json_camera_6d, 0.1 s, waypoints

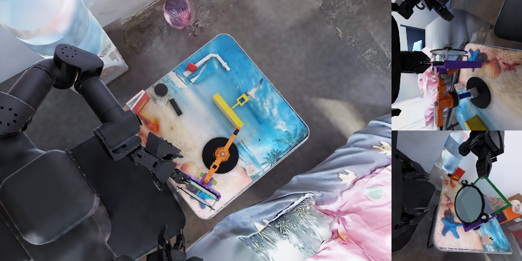R -85 349 1315, -6 -80 60, 72 38 58, 59. L -35 165 1247, 69 47 56, 53 -84 6, 3. Camera 1497, 0 -12 -99
{"right": {"position": [-0.085, 0.349, 1.315], "rotation": [0.689, -0.463, -0.558, 0.723, 0.378, 0.578], "gripper": 0.059}, "left": {"position": [-0.035, 0.165, 1.247], "rotation": [-0.497, -0.258, 0.829, 0.532, -0.845, 0.056], "gripper": 0.003}}

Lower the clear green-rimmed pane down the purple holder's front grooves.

{"right": {"position": [-0.084, 0.349, 1.315], "rotation": [0.688, -0.464, -0.558, 0.723, 0.377, 0.579], "gripper": 0.060}, "left": {"position": [-0.035, 0.166, 1.255], "rotation": [-0.500, -0.269, 0.823, 0.539, -0.841, 0.053], "gripper": 0.000}}
